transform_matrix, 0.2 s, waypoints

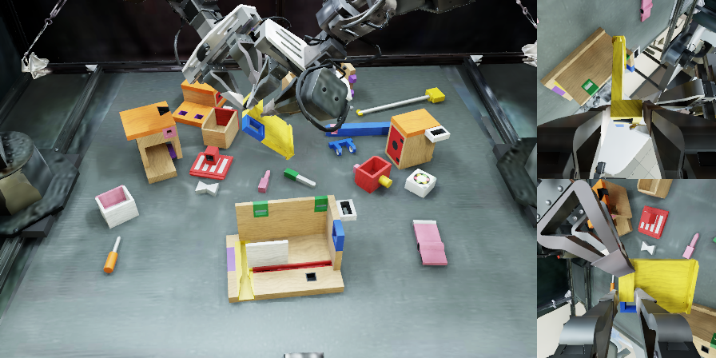R -11 36 197, 3 68 -74, 5 -74 -67, 16. L 26 51 191, -67 -54 -52, -3 -68 74, 28. Camera -562 8 586, 72 3 -70, 1 -100 -3
right matrix: 0.998 0.052 0.029 -0.011 0.019 -0.737 0.675 0.036 0.056 -0.674 -0.737 0.197; gripper: 0.016
left matrix: 0.743 -0.027 -0.669 0.026 -0.507 -0.676 -0.535 0.051 -0.437 0.736 -0.516 0.191; gripper: 0.028

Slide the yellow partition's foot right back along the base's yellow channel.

right matrix: 0.998 0.055 0.031 -0.011 0.020 -0.739 0.673 0.036 0.060 -0.671 -0.739 0.197; gripper: 0.029
left matrix: 0.745 -0.033 -0.666 0.027 -0.505 -0.681 -0.530 0.051 -0.437 0.731 -0.524 0.190; gripper: 0.000
